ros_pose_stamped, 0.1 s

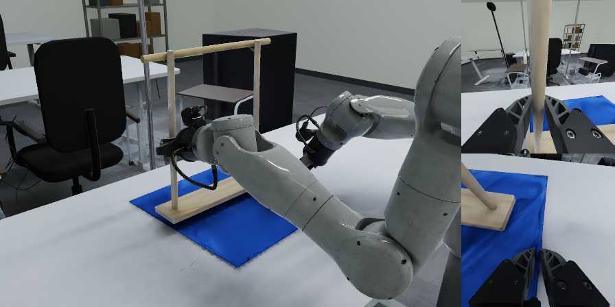R 486 -77 25, 54 7 -84, 13 -99 0, 9. L 587 288 191, 95 -6 -30, -8 -100 -4, 15. Camera -183 811 552, 67 -63 -38, -68 -73 0
right_pose: {position: {x: 0.4858, y: -0.0773, z: 0.0249}, orientation: {x: -0.956, y: -0.064, z: -0.285, w: 0.020}}
right_gripper: {position: 0.0094}
left_pose: {position: {x: 0.5870, y: 0.2884, z: 0.1914}, orientation: {x: 0.805, y: -0.046, z: 0.591, w: 0.006}}
left_gripper: {position: 0.0155}

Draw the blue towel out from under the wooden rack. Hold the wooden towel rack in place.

right_pose: {position: {x: 0.4845, y: -0.1352, z: 0.0246}, orientation: {x: -0.957, y: -0.063, z: -0.283, w: 0.018}}
right_gripper: {position: 0.0000}
left_pose: {position: {x: 0.5870, y: 0.2885, z: 0.1914}, orientation: {x: 0.805, y: -0.046, z: 0.591, w: 0.006}}
left_gripper: {position: 0.0000}
